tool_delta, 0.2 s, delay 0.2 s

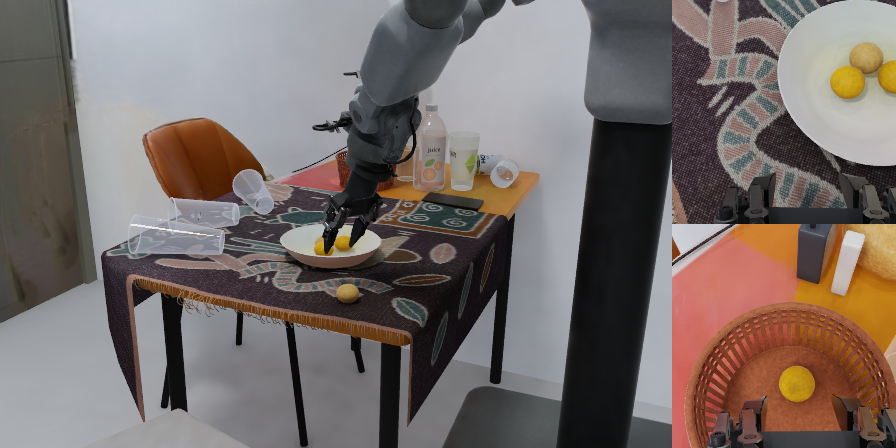R 94 415 1847, -10 87 47, 98 0 20, 54. L 7 418 1144, -26 90 34, 80 0 60, 54. Camera 493, 0 31 95, 100 0 0

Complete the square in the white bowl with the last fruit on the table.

R500500500500500500501 L419472468504499489501
